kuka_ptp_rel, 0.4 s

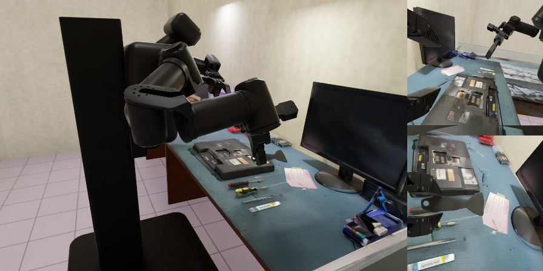R joints 62 -44 -66 -135 -135 66 -32, 243 -319 140, 39 46 -80, -9 -84 -53, 34. L joints 63 113 49 -84 -15 -72 4, 367 181 238, 0 -92 -40, -17 39 -90, 79. Camera -247 -1026 500, 36 88 -32, 93 -38 0

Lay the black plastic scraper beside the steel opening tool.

R: PTP_REL {A1 1.05, A2 3.67, A3 -3.16, A4 -1.77, A5 9.93, A6 4.03, A7 3.05}
R: GRIP(0.0)
L: PTP_REL {A1 -1.86, A2 -0.68, A3 -1.05, A4 2.18, A5 -0.06, A6 -2.89, A7 -2.93}
L: GRIP(79.7)
